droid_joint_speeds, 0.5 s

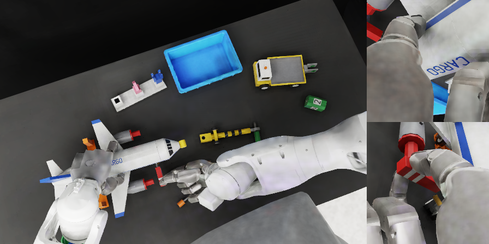R joints 69 -28 -23 96 23 -31 -4, 307 103 55, 5 99 -14, 0 14 99, 12, tips -37 -89 191, -35 -106 191, -19 -80 96, 0 -82 92, 20 -88 81. L joints 19 -58 53 111 -127 26 -12, 387 198 92, -1 -14 -99, 100 -5 0, 53, tips -48 71 199, -48 136 200, -17 78 100, 1 80 93, 21 83 84. Camera 256 60 998, 19 -7 -98, -35 -94 0

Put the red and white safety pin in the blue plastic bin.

[0.00, -0.02, 0.00, 0.06, 0.00, -0.04, 0.02, 1.00, 0.000, 0.000, 0.000, 0.000, 0.000, 0.000, 0.000, 0.000, 0.000, 0.000, 0.000, 0.000, 0.000, 0.000, 0.000, 0.00, 0.00, 0.00, 0.00, 0.00, 0.00, 0.00, 0.90, 0.000, 0.000, 0.000, 0.000, 0.000, 0.000, 0.000, 0.000, 0.000, 0.000, 0.000, 0.000, 0.000, 0.000, 0.000]
